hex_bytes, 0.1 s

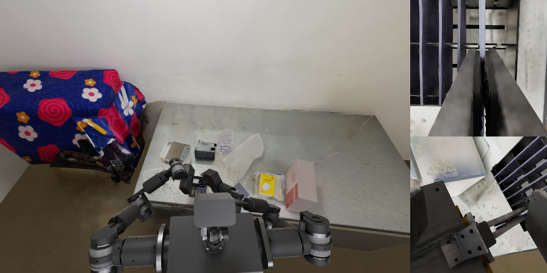R 6 1041 501, -48 66 58, 43 75 -51, 59. L -64 1153 497, 30 95 -3, -10 0 -99, 1. Camera 1246, 0 79 62, 100 0 0

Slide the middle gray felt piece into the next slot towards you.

8008008008008008004F47FB804808800800800FFF
